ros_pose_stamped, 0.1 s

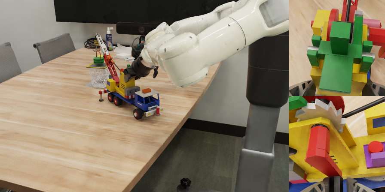R 512 -81 121, 32 69 -64, 76 -59 -26, 12. L 506 5 136, 61 -36 -70, -51 -86 0, 41. Camera 47 1043 529, 33 -86 -38, -93 -36 -1
right_pose: {position: {x: 0.5115, y: -0.0814, z: 0.1210}, orientation: {x: -0.836, y: -0.350, z: -0.313, w: 0.284}}
right_gripper: {position: 0.0120}
left_pose: {position: {x: 0.5057, y: 0.0049, z: 0.1363}, orientation: {x: 0.890, y: -0.244, z: 0.372, w: 0.102}}
left_gripper: {position: 0.0414}

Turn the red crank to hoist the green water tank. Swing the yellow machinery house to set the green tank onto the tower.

right_pose: {position: {x: 0.5115, y: -0.0813, z: 0.1211}, orientation: {x: -0.836, y: -0.350, z: -0.313, w: 0.284}}
right_gripper: {position: 0.0000}
left_pose: {position: {x: 0.5058, y: 0.0049, z: 0.1363}, orientation: {x: 0.890, y: -0.244, z: 0.372, w: 0.101}}
left_gripper: {position: 0.0290}
